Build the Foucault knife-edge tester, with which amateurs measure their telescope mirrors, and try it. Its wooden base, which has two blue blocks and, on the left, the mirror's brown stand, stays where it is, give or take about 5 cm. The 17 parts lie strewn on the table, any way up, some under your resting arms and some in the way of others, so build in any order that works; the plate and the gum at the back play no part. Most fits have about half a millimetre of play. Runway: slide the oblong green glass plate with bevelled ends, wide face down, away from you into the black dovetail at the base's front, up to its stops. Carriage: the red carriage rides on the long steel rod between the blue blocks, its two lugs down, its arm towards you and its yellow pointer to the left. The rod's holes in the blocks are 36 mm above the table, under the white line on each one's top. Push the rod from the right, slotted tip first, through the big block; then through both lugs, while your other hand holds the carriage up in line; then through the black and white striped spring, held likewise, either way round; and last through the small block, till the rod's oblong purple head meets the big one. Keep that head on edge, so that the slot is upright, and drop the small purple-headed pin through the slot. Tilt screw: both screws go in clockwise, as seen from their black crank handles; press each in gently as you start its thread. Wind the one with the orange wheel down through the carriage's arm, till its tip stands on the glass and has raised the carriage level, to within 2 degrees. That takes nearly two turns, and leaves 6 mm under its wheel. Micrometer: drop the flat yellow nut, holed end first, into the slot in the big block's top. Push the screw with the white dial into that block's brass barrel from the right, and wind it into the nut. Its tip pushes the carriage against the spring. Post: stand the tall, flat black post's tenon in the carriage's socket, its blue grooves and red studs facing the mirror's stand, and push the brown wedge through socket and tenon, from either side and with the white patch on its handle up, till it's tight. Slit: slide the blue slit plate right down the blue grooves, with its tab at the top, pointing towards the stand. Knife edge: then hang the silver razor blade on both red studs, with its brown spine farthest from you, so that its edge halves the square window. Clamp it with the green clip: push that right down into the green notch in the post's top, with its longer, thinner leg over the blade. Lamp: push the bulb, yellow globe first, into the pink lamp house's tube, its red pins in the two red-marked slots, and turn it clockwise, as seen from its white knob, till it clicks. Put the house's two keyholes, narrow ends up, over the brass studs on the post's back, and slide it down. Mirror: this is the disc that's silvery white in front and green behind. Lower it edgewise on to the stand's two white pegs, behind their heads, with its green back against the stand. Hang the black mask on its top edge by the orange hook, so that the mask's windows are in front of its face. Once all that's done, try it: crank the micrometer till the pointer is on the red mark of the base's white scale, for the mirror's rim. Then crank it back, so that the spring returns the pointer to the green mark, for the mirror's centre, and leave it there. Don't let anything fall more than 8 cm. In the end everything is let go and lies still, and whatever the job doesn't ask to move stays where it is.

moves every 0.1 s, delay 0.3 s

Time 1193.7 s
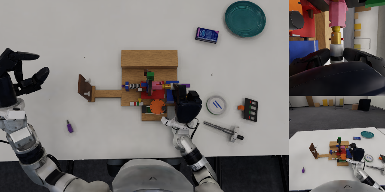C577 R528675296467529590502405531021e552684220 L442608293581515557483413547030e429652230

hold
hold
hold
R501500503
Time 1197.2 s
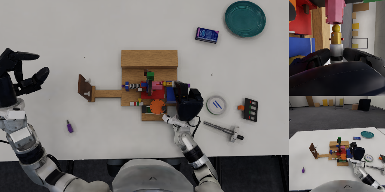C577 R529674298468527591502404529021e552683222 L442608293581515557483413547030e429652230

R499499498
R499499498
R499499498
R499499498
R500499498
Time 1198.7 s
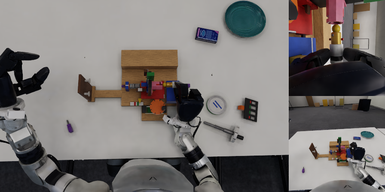C577 R530675298467528590502405530021e553683222 L442608293581515557483413547030e429652230

R500503500
R500503500
R500503500
R500503500
R500503500
R500503500
R500502500
R500502500
hold
R499502500
R499503500
R499503500
R499503500
R499502500
R499502500
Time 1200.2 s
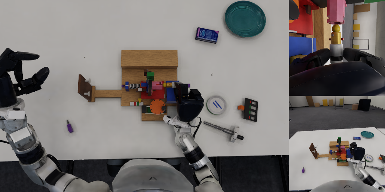C577 R530675298467528590501405530021e553683221 L442608293581515557483413547030e429652230

R499502500
R500503500
R500503500
R499502500
R498503500
R497503500
R496503501
R495503501
R494503500
R500500500500500500490
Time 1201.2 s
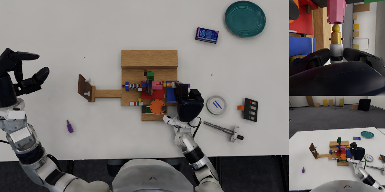C577 R530675298467527590501404529021e553683222 L442608293581515557483413547030e429652230

hold
R499499500
R498498500
R499498500
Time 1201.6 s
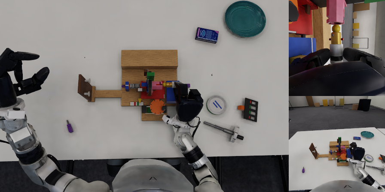C577 R529675298468527591501404529021e552684222 L442608293581515557483413547030e429652230

R499497500
R499497500
R499497500
R499497500
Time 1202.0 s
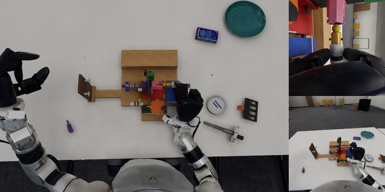C577 R529675298468528590501405530021e552683222 L442608293581515557483413547030e429652230

R499497500
R500497500
R502497500
R502498500
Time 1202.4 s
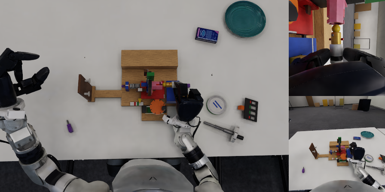C577 R529675298468529590501405531021e553683222 L442608293581515557483413547030e429652230

R502498500
R502498500
R502498500
R502498500
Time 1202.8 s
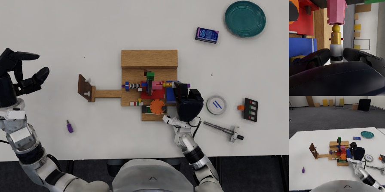C577 R529675298467529590501405531021e553683222 L442608293581515557483413547030e429652230

R502498500
R501498500
R501498500
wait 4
R499499499500499501490
R498499497499498501490
R498499497
R498500498
hold
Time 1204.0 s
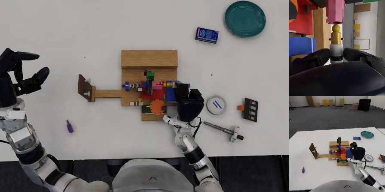C577 R530674298467528590502405531021e553683221 L442608293581515557483413547030e429652230

hold
hold
hold
R499502500
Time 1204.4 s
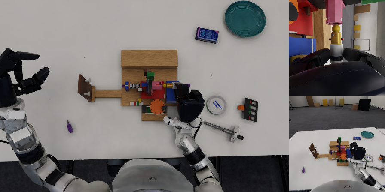C577 R530674297466528590502405531021e553683221 L442608293581515557483413547030e429652230

R499503500
R498503500
R497503500
R496502500
R496501500
R496500500
R496500500
